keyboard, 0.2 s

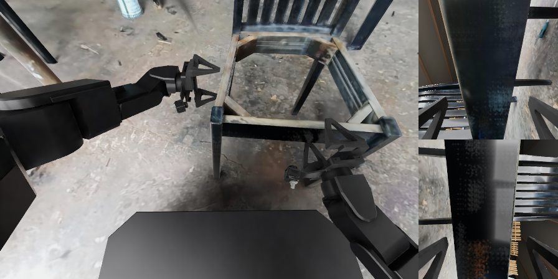R 245 381 227, -8 -1 100, 0 -100 -1, 99. L 6 387 411, 99 0 -10, 0 100 0, 99. Base. Camera 768, -3 86 50, 100 3 0

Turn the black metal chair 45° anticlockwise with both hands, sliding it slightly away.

R> w4 L> d7 s1
